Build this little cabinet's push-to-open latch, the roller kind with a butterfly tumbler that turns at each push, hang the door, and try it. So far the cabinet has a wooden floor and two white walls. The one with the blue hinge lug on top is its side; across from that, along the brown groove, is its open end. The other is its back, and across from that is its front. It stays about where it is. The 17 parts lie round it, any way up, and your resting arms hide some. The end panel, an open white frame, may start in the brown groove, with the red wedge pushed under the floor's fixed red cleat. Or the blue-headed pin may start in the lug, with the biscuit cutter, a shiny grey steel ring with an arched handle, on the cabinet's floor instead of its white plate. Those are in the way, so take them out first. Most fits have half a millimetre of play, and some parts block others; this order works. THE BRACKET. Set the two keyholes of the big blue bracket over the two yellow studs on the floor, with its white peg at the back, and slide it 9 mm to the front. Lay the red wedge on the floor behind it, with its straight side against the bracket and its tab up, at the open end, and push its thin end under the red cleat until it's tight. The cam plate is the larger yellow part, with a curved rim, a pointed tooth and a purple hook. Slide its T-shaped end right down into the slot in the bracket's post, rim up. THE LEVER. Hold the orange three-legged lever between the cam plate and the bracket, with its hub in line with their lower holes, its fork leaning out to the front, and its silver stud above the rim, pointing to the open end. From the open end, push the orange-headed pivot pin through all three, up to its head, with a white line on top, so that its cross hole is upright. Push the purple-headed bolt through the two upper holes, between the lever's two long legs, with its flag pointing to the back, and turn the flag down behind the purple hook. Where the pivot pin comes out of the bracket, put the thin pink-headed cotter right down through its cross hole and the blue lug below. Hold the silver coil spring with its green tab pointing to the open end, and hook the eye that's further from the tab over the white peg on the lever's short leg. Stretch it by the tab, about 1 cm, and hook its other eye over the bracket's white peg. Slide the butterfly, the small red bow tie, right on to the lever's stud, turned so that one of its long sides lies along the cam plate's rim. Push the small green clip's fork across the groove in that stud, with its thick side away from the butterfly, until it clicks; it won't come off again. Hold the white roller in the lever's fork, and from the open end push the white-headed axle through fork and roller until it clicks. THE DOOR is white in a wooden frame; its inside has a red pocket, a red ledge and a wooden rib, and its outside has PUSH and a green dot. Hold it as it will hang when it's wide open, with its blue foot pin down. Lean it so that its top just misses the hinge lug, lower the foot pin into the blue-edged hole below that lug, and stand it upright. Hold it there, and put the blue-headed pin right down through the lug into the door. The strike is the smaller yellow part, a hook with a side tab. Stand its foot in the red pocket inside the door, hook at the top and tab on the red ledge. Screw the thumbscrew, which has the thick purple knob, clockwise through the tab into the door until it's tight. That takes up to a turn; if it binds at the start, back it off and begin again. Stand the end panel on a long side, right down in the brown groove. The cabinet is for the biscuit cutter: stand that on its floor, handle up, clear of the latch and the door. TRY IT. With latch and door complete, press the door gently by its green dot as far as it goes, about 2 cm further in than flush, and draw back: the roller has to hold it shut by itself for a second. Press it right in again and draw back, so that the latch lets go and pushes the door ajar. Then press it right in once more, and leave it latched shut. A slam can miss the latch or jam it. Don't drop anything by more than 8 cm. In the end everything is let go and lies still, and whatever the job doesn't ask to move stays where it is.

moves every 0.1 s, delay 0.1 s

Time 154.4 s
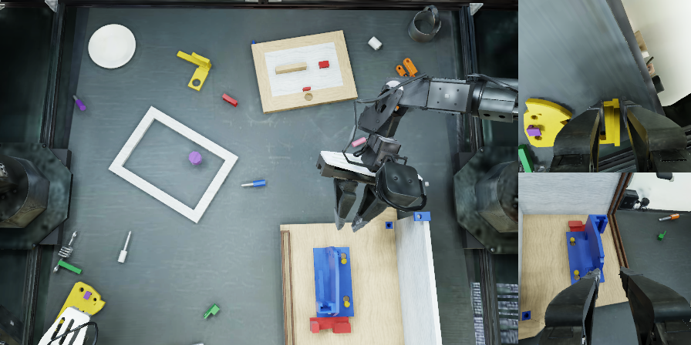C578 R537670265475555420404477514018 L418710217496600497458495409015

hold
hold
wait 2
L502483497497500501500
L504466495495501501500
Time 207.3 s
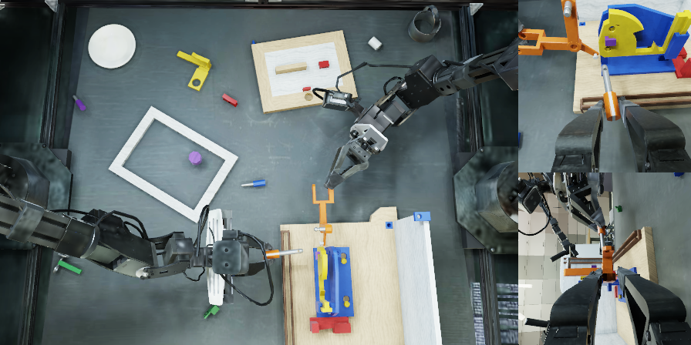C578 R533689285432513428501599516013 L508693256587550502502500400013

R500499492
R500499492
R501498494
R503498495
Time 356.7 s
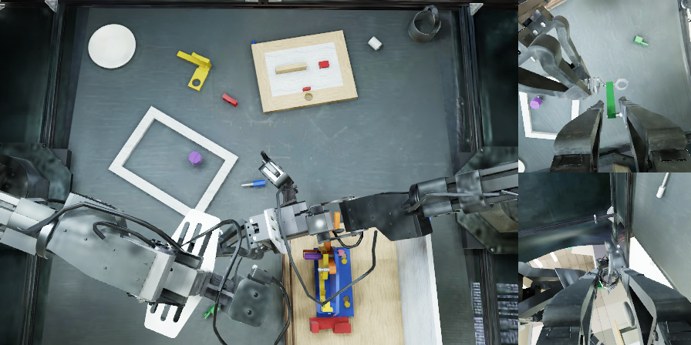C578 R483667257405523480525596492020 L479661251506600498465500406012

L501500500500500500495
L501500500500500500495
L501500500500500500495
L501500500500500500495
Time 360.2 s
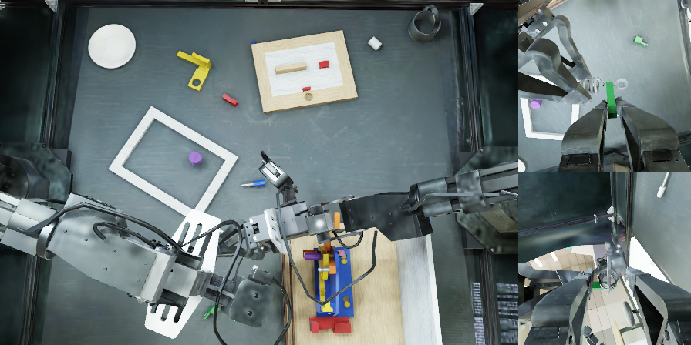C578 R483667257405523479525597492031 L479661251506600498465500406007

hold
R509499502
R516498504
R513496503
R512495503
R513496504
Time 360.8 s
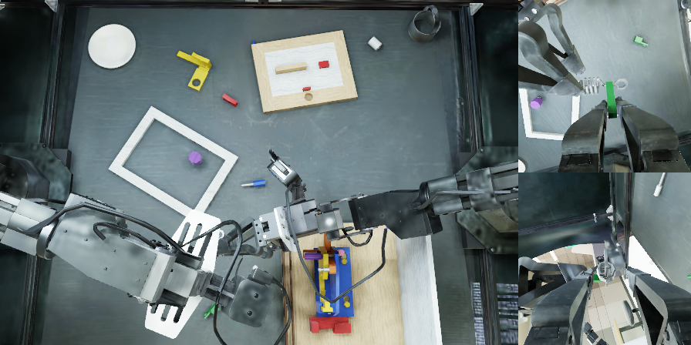C578 R486667257405523479525596492031 L479661251506600498465500406007

R513495503
R511496504
R510497503
R510498503
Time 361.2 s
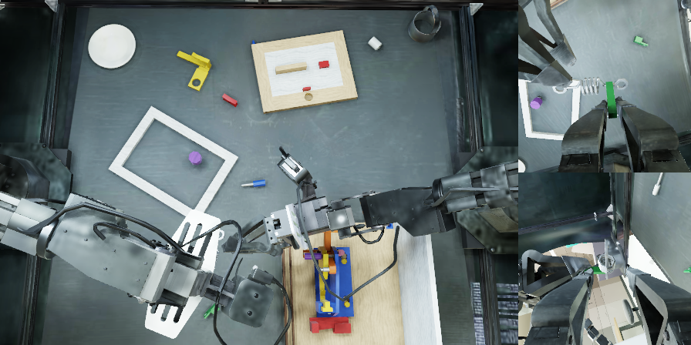C578 R490665258405523479525597492031 L479661251506600498465500406007

R509498502
R509498503
R506498502
R503500501
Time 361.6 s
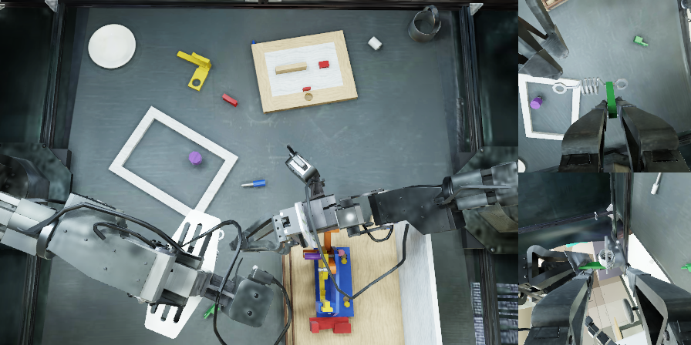C578 R493664259405523479525597492031 L479661251506600498465500406007

R501500501
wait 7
R502500504504502491500
R502499507508503482500
R511497508509503473500
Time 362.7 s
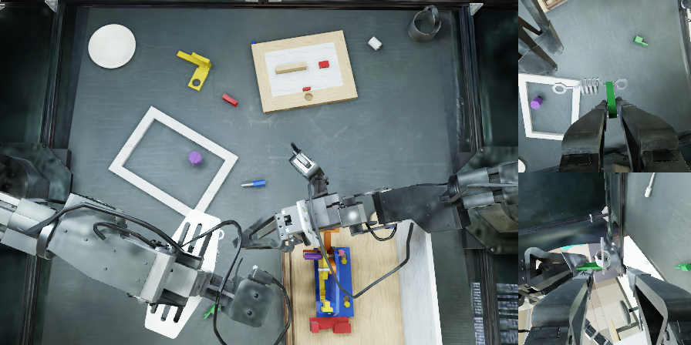C578 R494666260406530482531595494031 L479661251506600498465500406007

R519496507509502468500
R535491505509500465500 L509512489496501496500
R546487502509498464500 L518524479492502491500
R557482496506494466500 L526536467488503486500
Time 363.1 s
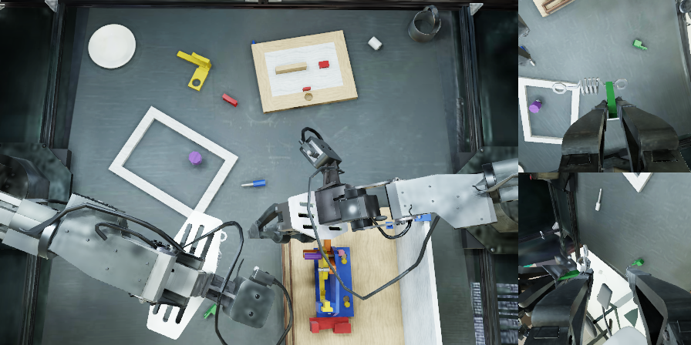C578 R503665264426566489566575503031 L481663250509600495465499407007

R563480494505490467500 L530542460485503484500
R565490491500484467500 L532545457484502481500
R566504491496480467500 L533545457483500478500
R557518491486476471500 L533544464484497474500
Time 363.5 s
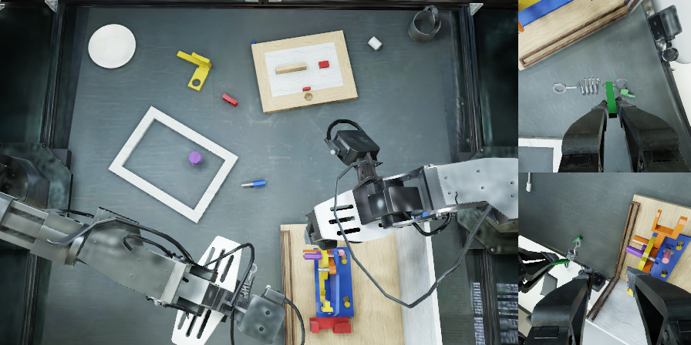C578 R530662261466592483590537522031 L494680236532592476461490408007

R549525491477475474500 L532541471485494471500
R538523488468476482500 L526533485488492469500
R531515485462478488500 L521527496491491467500
R518503487458483499500 L511516508493491466500
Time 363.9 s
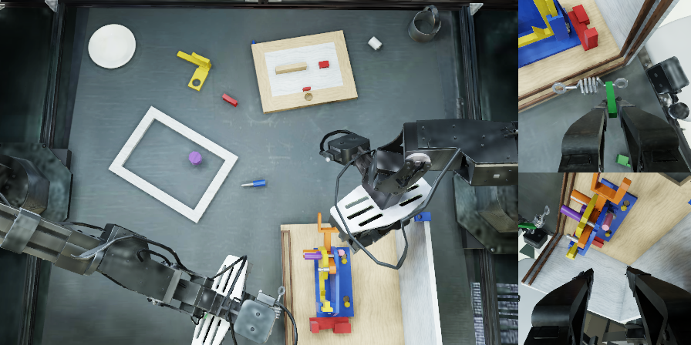C578 R543668259494588453587528541031 L503693229560573468464489407007

R509494489456487506500 L504509519495488466500
R499510495462494511500 L508505525497488470500
R493529499468499511500 L514504527499489474500
R495541499481502506500 L525509519500493485500
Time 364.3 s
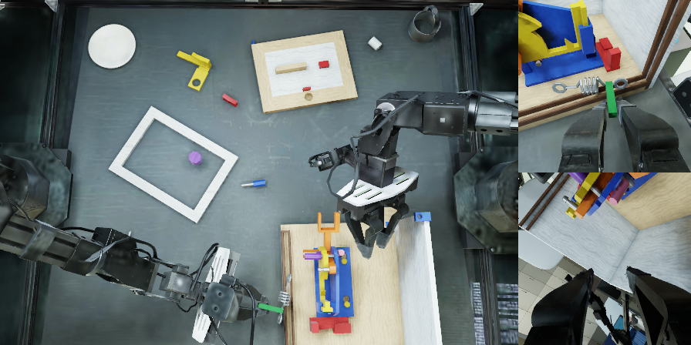C578 R546672257497553415574558534031 L508697236589539475474497403007

R499544499491502501500 L533513512500496493500
R502528498496501498500 L526507505499498497500
R502513498498501497500 L514501502
R501503498 L506496499
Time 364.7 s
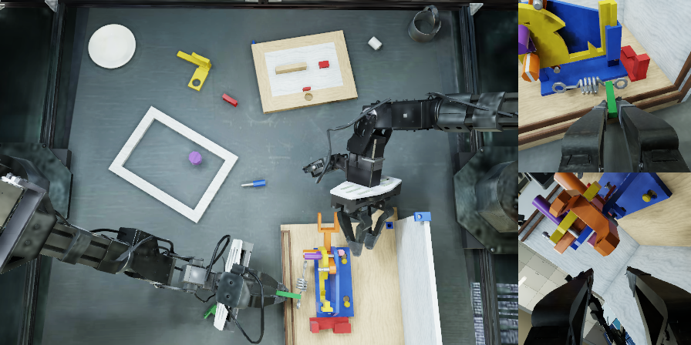C578 R545682257495548413573561529031 L515701239591535479477500403007

R501502498 L504495499
R501501498 L503495499
R501500498 L503496499
R501500498 L503496499
R501501498 L503495499
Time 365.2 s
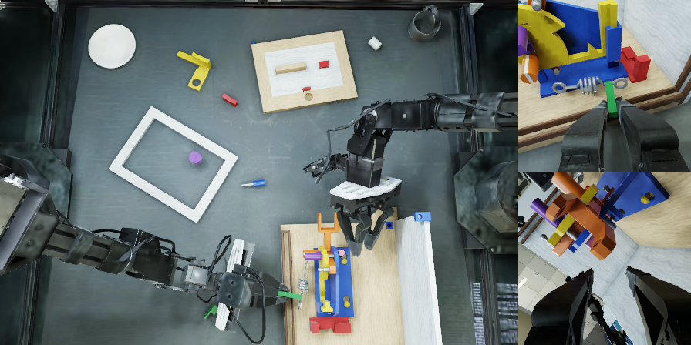C578 R545683257494548413573561529031 L515701239591534478477499403007

R501500498 L502498501
R501500498
R501500498
R501500498
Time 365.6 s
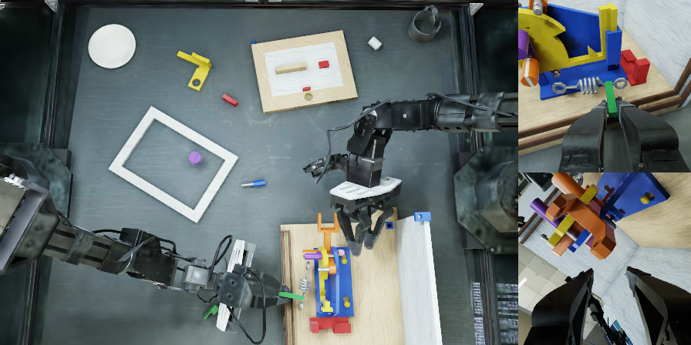C578 R545683257494548413574561529031 L516701239592533478477499403007

R502500497497500498500
R501500498
R501501498
R501501498
R501500498
R501500498
R501500498
R502500498
R501500498
R501500498
R501500498
R501500498
R501500498
R501500498 L504501501
R501500498 L507503503
R501500498 L507504504
R501500498 L507503503
R502500498 L507503502
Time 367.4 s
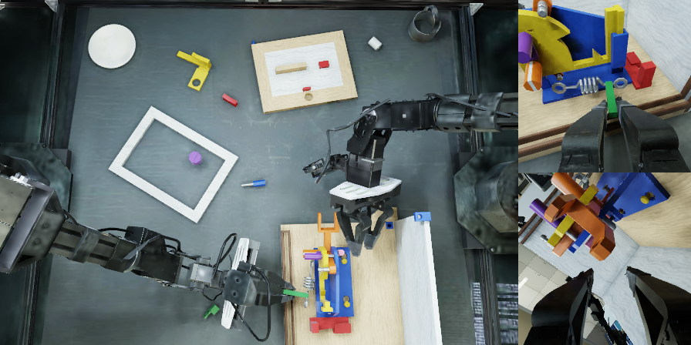C578 R545683257494548413574561529031 L518701240592533478477499403007

R501500498 L506503503
R501500498 L507503502
R501500498 L507502501
R502500498 L505502500
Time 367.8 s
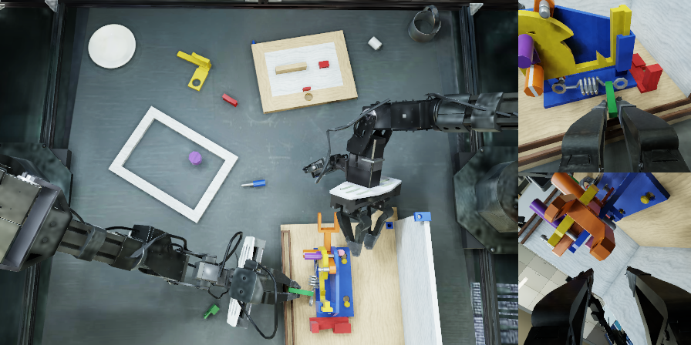C578 R545683257494548413574561529031 L520702240592533478477499403007

R501500498 L502501500
R501500498
R501500498
R502500498
R501500498
R501500498
R501500498
R501500498
R501500498
R501500498
R501500498
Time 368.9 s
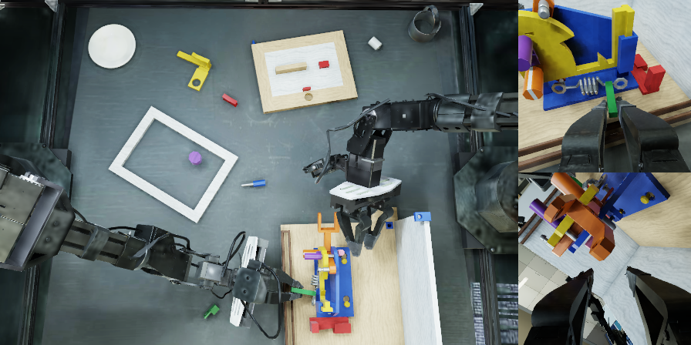C578 R545683257495548412574561529031 L521702240592533478477499403007

R501500498
R501500498
R501500498
R501500498
R501500498
R501500498
R501500498
R501500498
R501500498
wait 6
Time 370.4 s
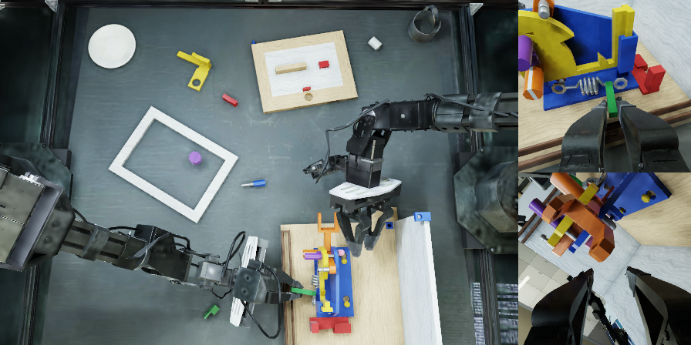C578 R545683256495547412574561528031 L521702240592533478477499403007

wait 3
L501501500
L503499500
L504499500
L504500500
L504500499
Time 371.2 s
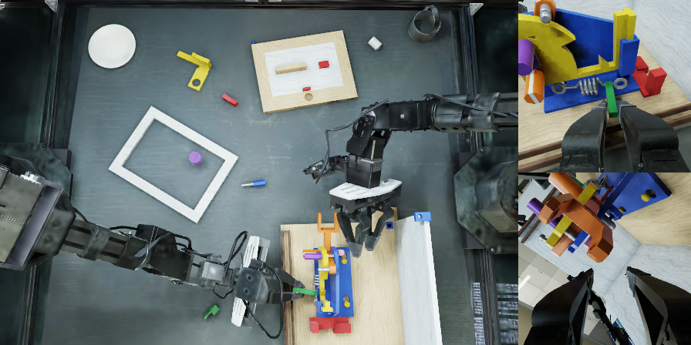C578 R546683256495546412574561528031 L522702240592533478478499403007

L505501499
L503501498
L502501499
L502502498
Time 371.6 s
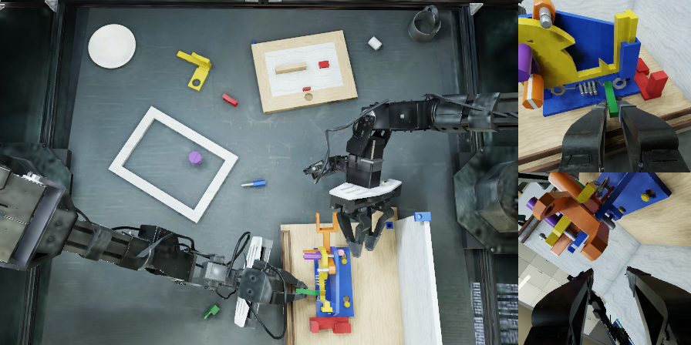C578 R546683256495546412574561528031 L523702240592533478478498403007

L502501498
L502501497
L501501496
L501501496
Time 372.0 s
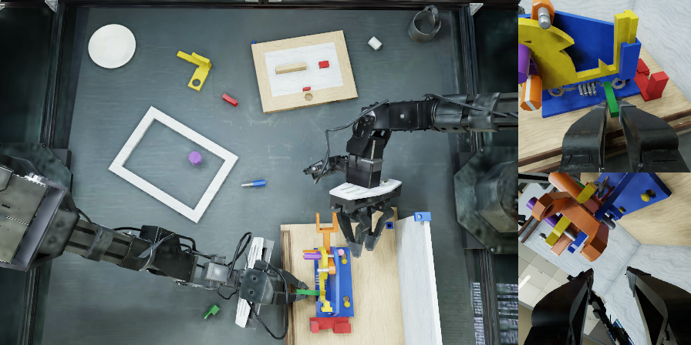C578 R546683256495546412574561528031 L524702240592533479478498403006

L501500495
L500500494
L500499495
L499501495
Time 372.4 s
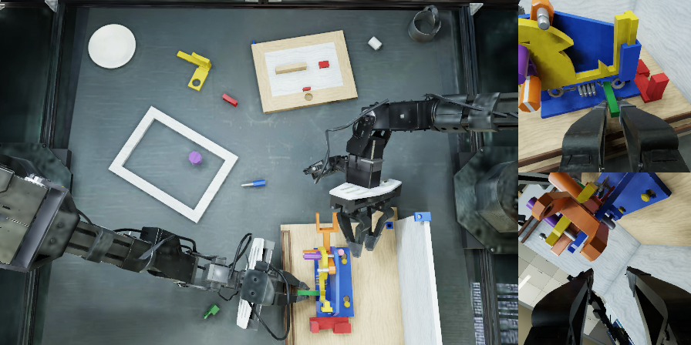C578 R546683256495546412574561528031 L524702240592533479479498402006

L500500495
L500500495
L499500495
L500499495
L499500495
L500500496
L500500496
L500500495
L499500495
L499500495
L499500495
L499500495
L499500495
L500499497
L500499498
L500501498
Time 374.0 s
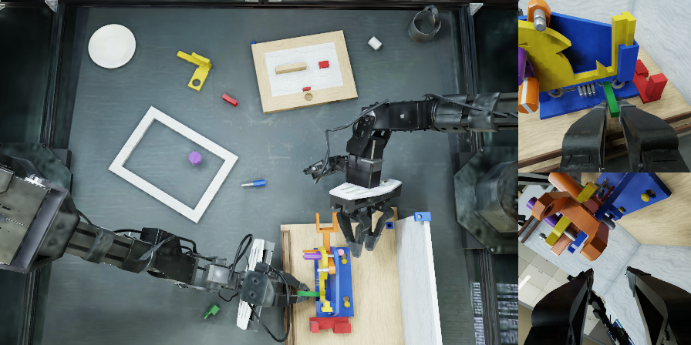C578 R546683256495546412574561528031 L524702239592533479478498402006

L499501498
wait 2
L500501498
L500502498
L500503497
L500502498
L500503498
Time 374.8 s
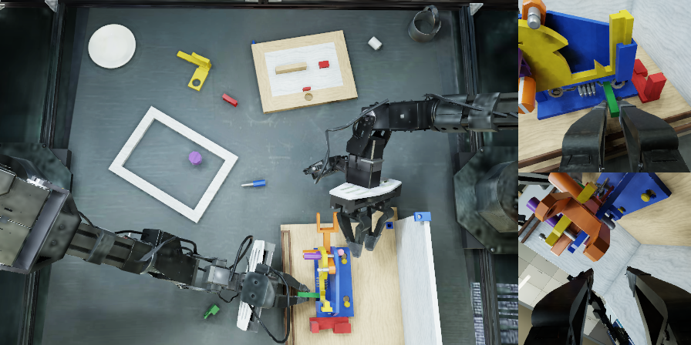C578 R546683256495546412574561528031 L524702239592533479478499403006

L500503498
L500502499
hold
L499501499
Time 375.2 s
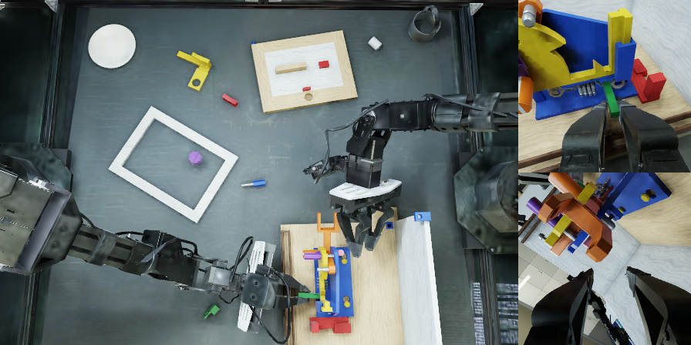C578 R546683256495546412574561528031 L524703238592533479478499402006

hold
hold
hold
L499501499
L499501499
L499501499
L499502499
L499502499
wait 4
L500500499500502500500
L500500501500504500500
L501500502500505500500
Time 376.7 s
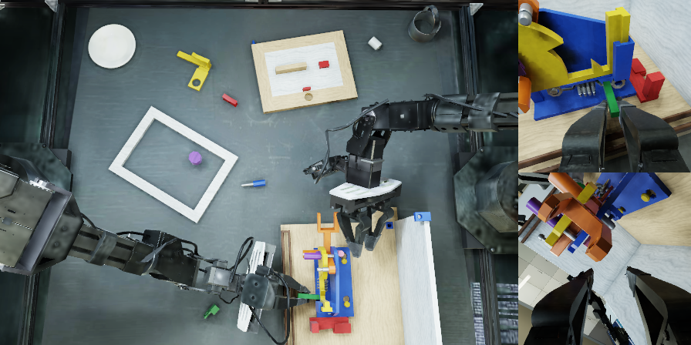C578 R546683256495546412574561528031 L525703238592533477476499403006

L500501503500506500500
L499501502500504500500
L500501503
L500500503
